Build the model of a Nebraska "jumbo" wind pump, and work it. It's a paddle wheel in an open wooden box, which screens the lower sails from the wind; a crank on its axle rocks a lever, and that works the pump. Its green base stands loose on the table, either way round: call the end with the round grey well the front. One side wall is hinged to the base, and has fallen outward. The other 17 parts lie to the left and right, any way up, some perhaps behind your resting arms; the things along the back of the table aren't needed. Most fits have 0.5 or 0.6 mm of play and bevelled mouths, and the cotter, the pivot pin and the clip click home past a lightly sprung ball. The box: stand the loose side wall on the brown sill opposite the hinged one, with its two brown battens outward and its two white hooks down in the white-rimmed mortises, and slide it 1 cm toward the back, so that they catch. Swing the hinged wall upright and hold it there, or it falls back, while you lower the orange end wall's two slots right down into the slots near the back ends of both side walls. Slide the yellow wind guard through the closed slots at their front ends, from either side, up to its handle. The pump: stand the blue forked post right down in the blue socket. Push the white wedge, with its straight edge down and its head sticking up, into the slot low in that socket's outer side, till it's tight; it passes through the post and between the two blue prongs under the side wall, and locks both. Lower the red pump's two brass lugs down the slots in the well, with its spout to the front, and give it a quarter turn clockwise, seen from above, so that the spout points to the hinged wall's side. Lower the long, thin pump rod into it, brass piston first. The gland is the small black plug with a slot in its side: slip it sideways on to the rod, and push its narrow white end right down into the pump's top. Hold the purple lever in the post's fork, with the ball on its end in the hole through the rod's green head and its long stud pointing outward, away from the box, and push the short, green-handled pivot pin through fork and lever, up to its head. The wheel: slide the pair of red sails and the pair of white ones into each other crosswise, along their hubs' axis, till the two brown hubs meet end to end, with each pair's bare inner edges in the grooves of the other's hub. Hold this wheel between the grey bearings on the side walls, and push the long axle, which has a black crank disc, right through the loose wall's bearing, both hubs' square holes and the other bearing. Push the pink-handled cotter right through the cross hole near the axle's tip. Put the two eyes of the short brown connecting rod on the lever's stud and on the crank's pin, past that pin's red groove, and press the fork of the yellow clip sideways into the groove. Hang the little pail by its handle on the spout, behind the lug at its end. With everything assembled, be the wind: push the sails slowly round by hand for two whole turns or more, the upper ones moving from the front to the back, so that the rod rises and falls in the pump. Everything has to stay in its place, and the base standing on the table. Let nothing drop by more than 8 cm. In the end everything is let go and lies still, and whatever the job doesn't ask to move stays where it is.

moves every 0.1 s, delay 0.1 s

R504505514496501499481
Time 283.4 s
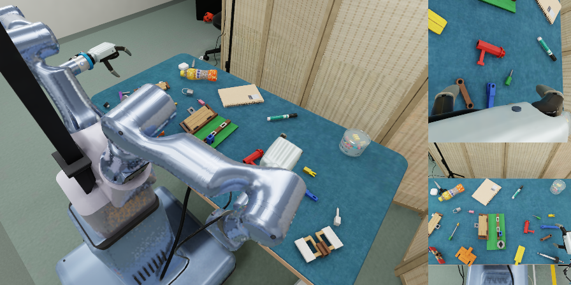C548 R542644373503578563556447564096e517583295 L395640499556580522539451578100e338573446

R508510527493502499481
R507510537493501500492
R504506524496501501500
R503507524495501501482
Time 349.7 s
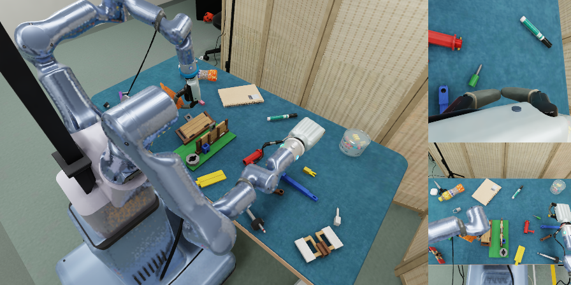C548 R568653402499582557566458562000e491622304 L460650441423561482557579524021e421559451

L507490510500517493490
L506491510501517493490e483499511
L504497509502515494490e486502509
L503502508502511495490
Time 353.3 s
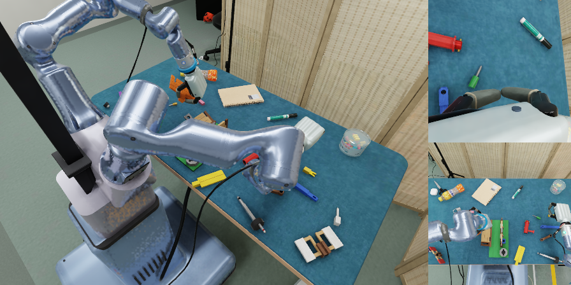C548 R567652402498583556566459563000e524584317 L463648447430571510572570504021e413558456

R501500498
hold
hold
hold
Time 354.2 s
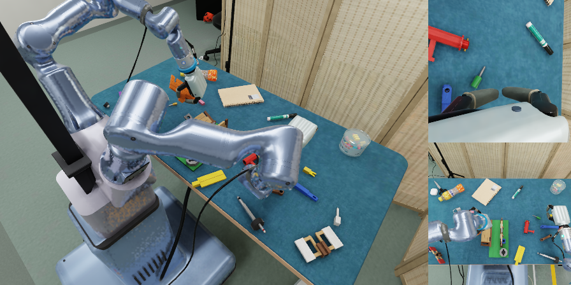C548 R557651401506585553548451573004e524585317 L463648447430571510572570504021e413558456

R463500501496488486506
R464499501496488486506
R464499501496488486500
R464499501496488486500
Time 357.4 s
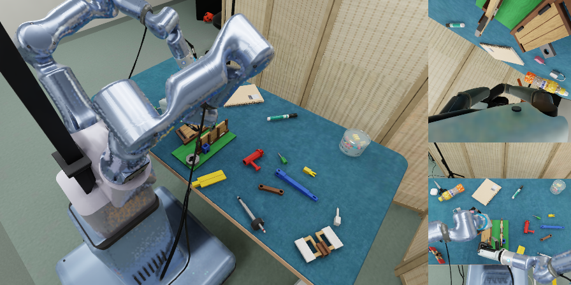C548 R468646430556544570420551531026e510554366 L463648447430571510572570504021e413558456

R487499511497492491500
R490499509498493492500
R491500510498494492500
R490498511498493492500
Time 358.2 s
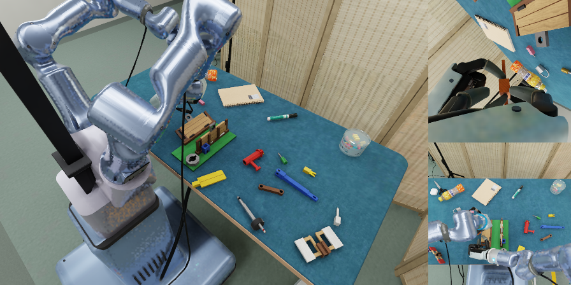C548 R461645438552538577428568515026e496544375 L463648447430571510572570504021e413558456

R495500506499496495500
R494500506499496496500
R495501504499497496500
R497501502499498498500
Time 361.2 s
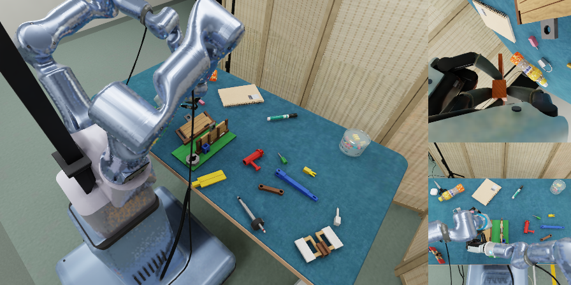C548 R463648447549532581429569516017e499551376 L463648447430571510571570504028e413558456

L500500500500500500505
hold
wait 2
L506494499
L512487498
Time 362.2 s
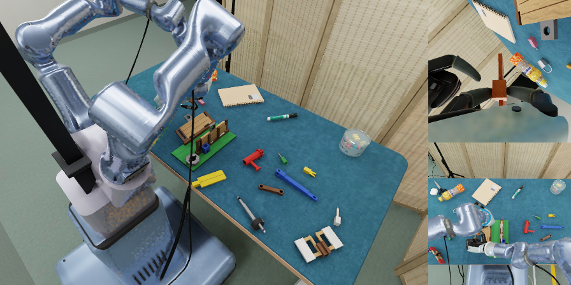C548 R463648447549532581429569516017e499551376 L469641446431571510572569504030e416556454

L499501498
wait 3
Le499514504
Le499529506
L498501500e499537506
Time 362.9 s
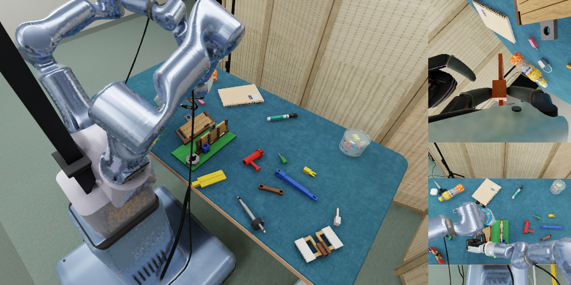C548 R463648447549532581429568516017e499551376 L470641446431571511572570504030e417561454

L498501500e500540503
L498501502e502543499
L496502503e503546496
L496502503499497501500e504547492
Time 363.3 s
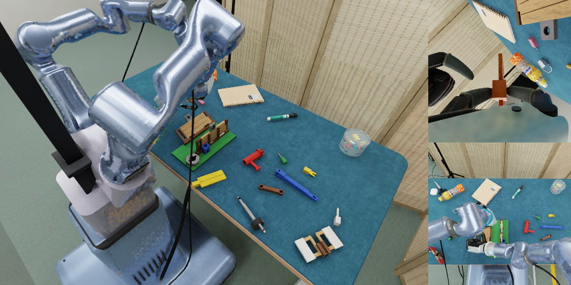C548 R463648447549532581429568516017e499551376 L470641445431571512572570503030e418574454

L497501502499497500500e506547487
L496501502499497500500
L495502502499497501500
L496500504
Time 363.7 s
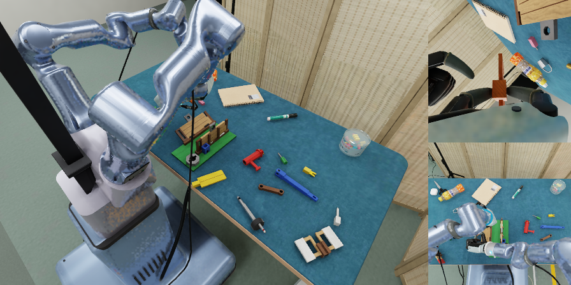C548 R463648447549532581429568516017e499551376 L470641445430571511572570503030e419582452

L498500503
hold
hold
hold
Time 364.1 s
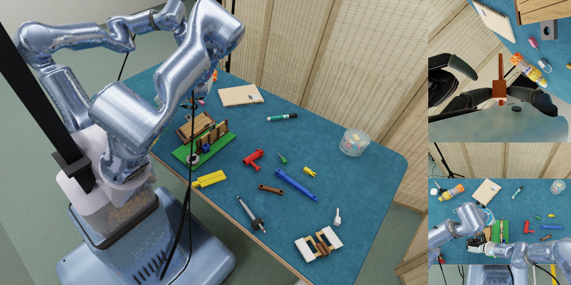C548 R463648447549532581429568516017e499551376 L469641446430571510571570504030e419584451

hold
hold
hold
L501494507502496499500
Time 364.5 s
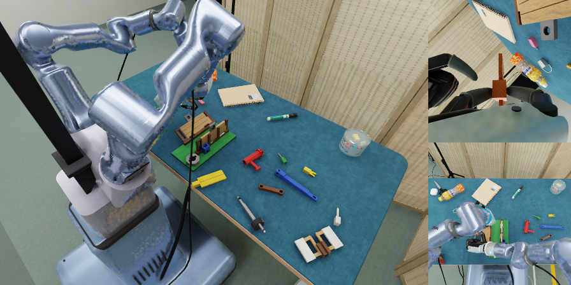C548 R463648447549532581429568516017e499551376 L469641446430571510571570504030e419584451

L502489513505492498500
L505488523509488497500
L506490527511486496500
L505492530511484496500
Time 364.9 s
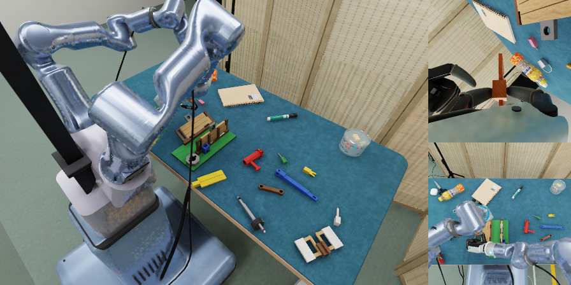C548 R463648447549532581429568516017e499551376 L470638453432573505572566523030e420582452

L504492531512485495500
L504492532512485494500
L503491532512486494500
L502490534513486493500
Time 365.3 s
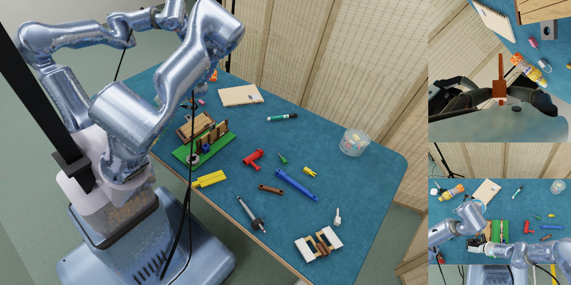C548 R463648447549532581429568516017e499551376 L472635466437577502568555548030e420581452

L502490534513486493500
L501489535513487492500
L501487535513488491500
L500485535514489491500
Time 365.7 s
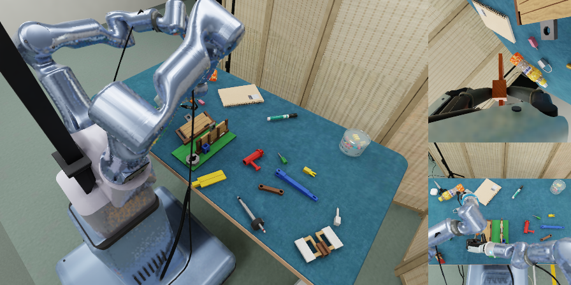C548 R463648447549532581429568516017e499551376 L472631480445584505562536570030e419580453

L500485534514490491500
L500490521509494494500
L499489521509495494500
L500485527511493491500
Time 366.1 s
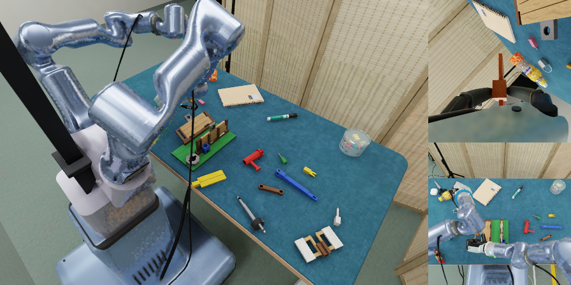C548 R463648447549532581429568516017e499551376 L472627490453588513556518581030e417581454

L499488521509495493500
L499487521510497493500
L500482527513496490500
L498476532515495488500
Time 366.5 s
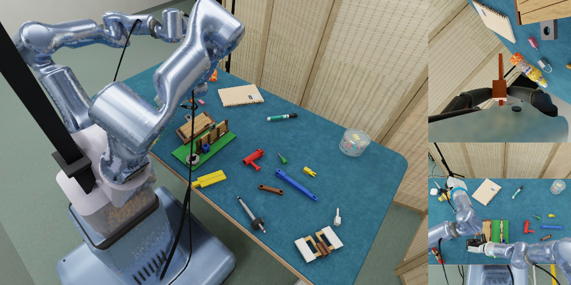C548 R463648447549532581429568516017e499551376 L472619502466590526550495586030e413582456

L499475530515497487500
L499475528515500487500
L499475527515501487500
L500475523515503487500
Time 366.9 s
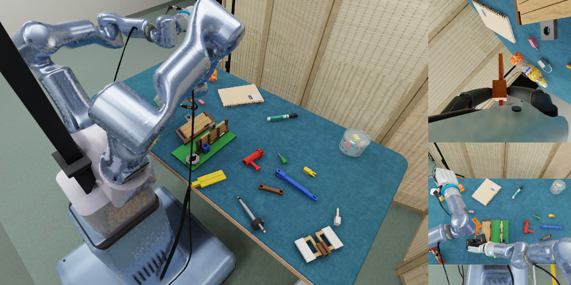C548 R463648447549532581429568516017e499551376 L472611512481589542546470584030e407584458

L501475520514506488500
L501479514513509488500
L500481511512511488500
L500490504509514490500
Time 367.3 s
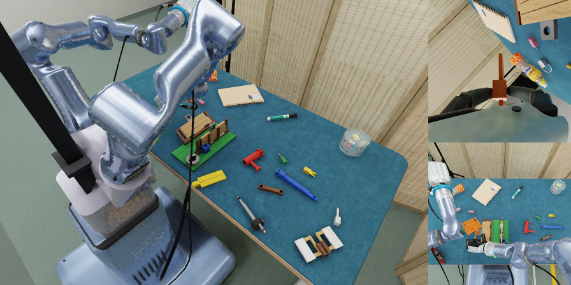C548 R463648447549532581429568516017e499551376 L474601518507580560547445569030e393587461

L499494499507516492500
L497505492503518494500
L494511487500518496500
L489521483497518498500
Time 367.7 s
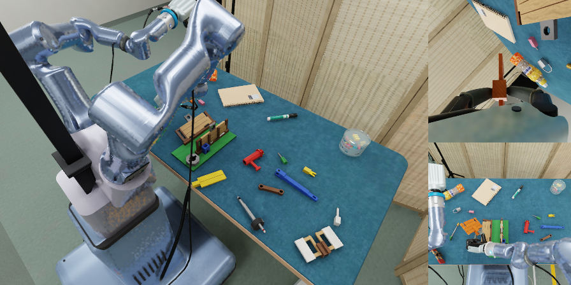C548 R463648447549532581429568516017e499551376 L473603514530577557557438554030e376589461

L487525480495517499500
L488520487496511501500
L487519487495509502500
L486522482493510502500
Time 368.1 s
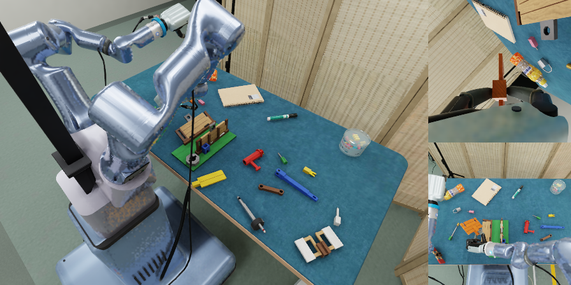C548 R463648447549532581429568516017e499551376 L469610508539580546564441548030e362589458

L483526482493510502500
L482526483493509502500
L480526483492508503500
L479525482491508504500
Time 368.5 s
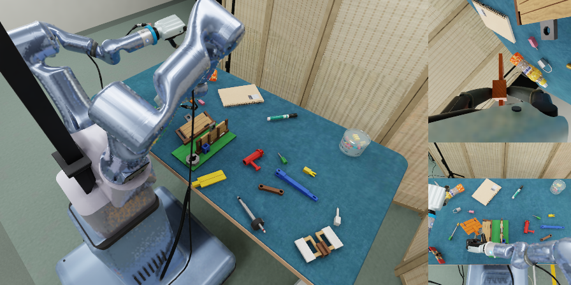C548 R463648447549532581429568516017e499551376 L463620500542585531572448546030e352589453

L485517488494505503500
L484517489494504503500
L481520484492505502500
L476525482491506504500
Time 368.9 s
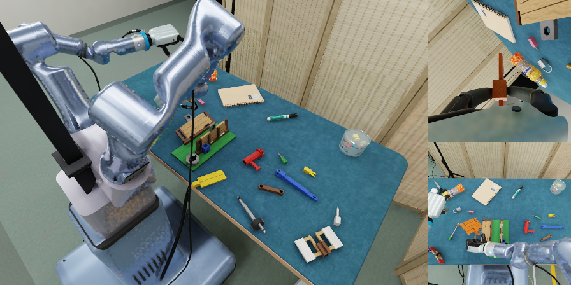C548 R463648447549532581429568516017e499551376 L456628494542589518577455546030e344589447

L482519488494504503500
L482518490494503503500
L480520485492504503500
L475525485492504505500
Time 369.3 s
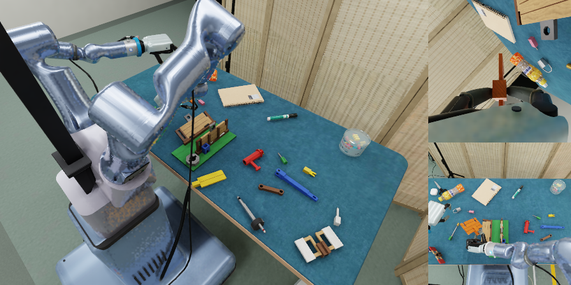C548 R463648447549532581429568516017e499551376 L449635488541591503580462547030e338590441

L480519491497503505500
L484514494498502504500
L488512493496502502500
L489513493497502503500
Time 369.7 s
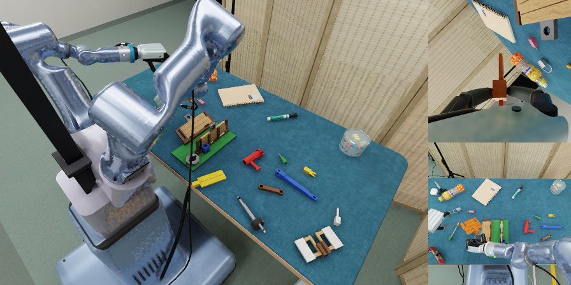C548 R463648447549532581429568516017e499551376 L441643484536593495583470547030e336582442

L492510495498502502500
L494507495
L494506497499501501500
L496505497
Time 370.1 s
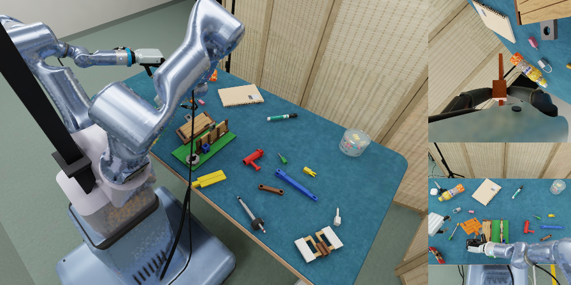C548 R463648447549532581429568516017e499551376 L439646482535593492584473546030e336579443

L496506497498501501500
L497505497
L496504498499501501500
L498503498
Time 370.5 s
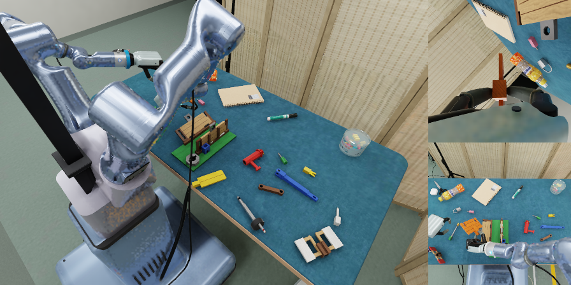C548 R463648447549532581429568516017e499551376 L437648481534593489585474547030e336578443

L499501499
hold
hold
hold
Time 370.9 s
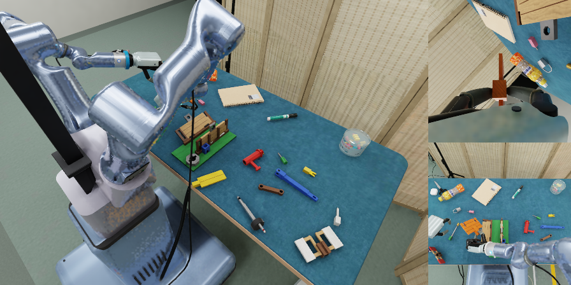C548 R463648447549532581429568516017e497550377 L437648481534593489585475547030e336578443

hold
Re487493507
Re474488512
R497498501e467487514
R498499501
hold
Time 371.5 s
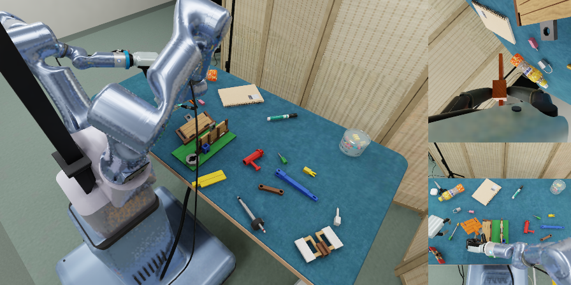C548 R462648447549531581429569516017e492547379 L437648481534593489585475546030e336578444

hold
hold
hold
hold
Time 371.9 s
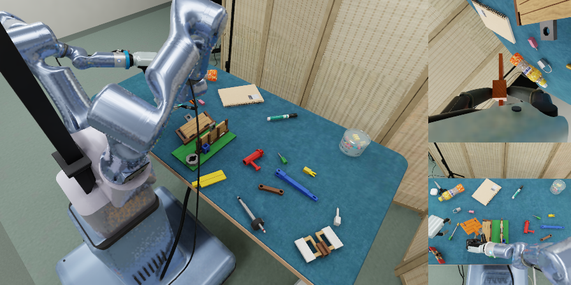C548 R462648447549532581429568516017e490547380 L437648481534593489585475546030e336578444

hold
hold
hold
hold
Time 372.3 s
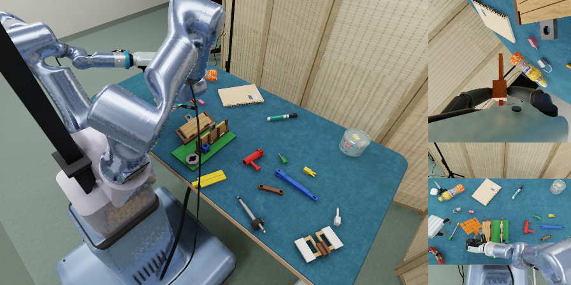C548 R462648447549531581429568516017e490545380 L437648481534593489585475546030e336578444

hold
R500483500
R500466500
R500456502
R500457501
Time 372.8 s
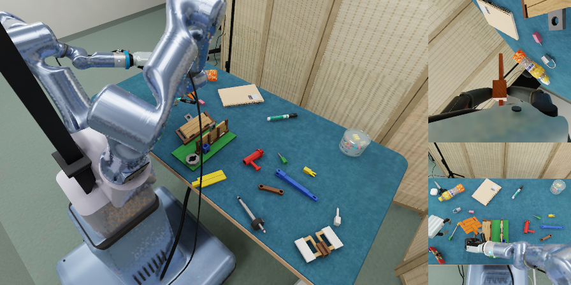C548 R462637447549532581428568516017e490538375 L437648481534593489585475546030e336578444

R501457500
R500457500
R501473501
R500490501
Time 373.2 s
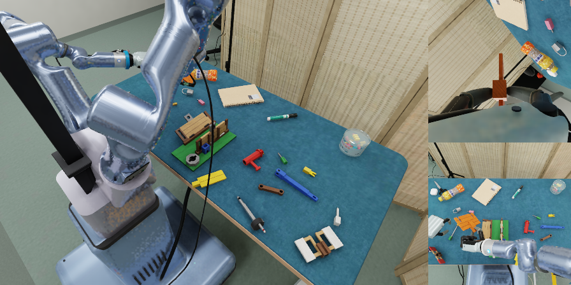C548 R462622447549532581428568516017e492529367 L437648481534593489585475546030e336578444

hold
hold
hold
hold
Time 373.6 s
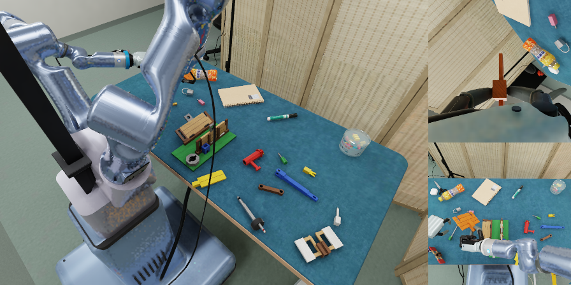C548 R462623447549532581429568516017e492528366 L437648481534593489585475546030e336578444

R501500499500501501490e500500500
R500499500499504504490e501500500
R499499501498508509490e501501500
R499498502498511513490e503502500
R500498502497514517490e504502500
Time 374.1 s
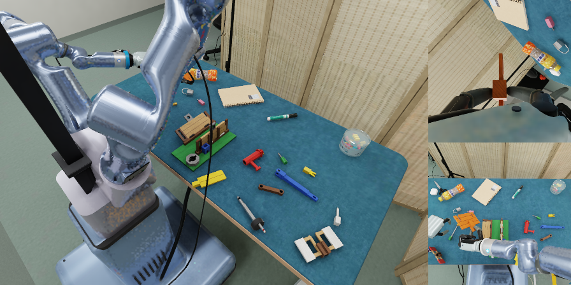C548 R462622447553538576424561522017e493529366 L437648481534593489585475546030e336578444

R499498503496517521490e504503500
R499496505495520523490e505503500
R500495506495522526490e505504499
R502493507496524529490e506504499
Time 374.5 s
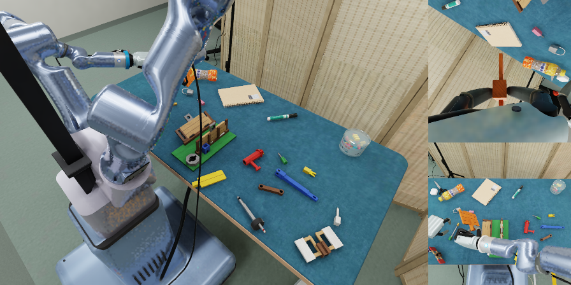C548 R462621449555562557416537541017e494530366 L437648481534593489585475546030e336578444

R505493508496527531490e506505499
R506493509495528532490e506505499
R508493509495529534490e507505499
R513492510497530534490e507505499
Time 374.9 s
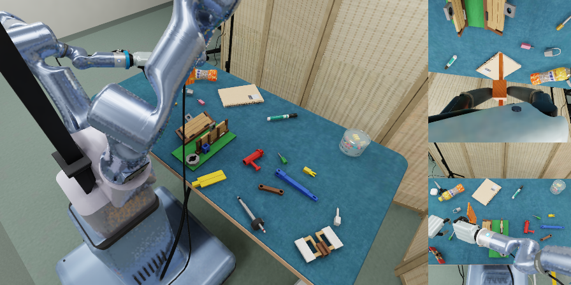C548 R463617452537587532429504571017e497531365 L437648481534593489585475546031e336578444

R518492510497531534490e507505499
R520494509497531534490e507505499
R524495508498531533490e507506499
R527496506499532532490e507506499
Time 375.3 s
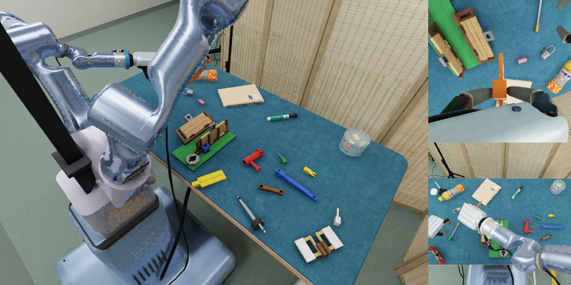C548 R472614456497598519477481595017e500533365 L437648481534593489585475546031e336578444

R530498504499532531490e507505498
R530501501499530529490e506505498
R532504498499529526490e506505498
R532505496500528524490e506505499
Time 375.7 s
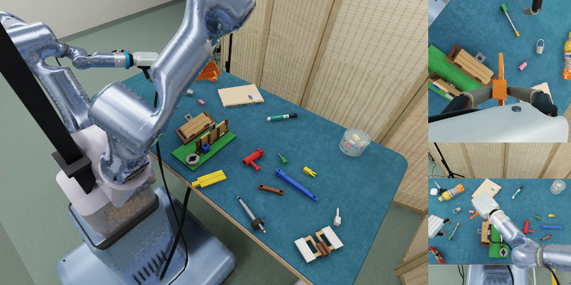C548 R483614457470592524521481596017e502535364 L437648481534593489585475546031e336578444

R531507494500527522490e505505499
R528508491500524519490e505504499
R525509490500521516490e504504498
R522509490499518513490e504503499
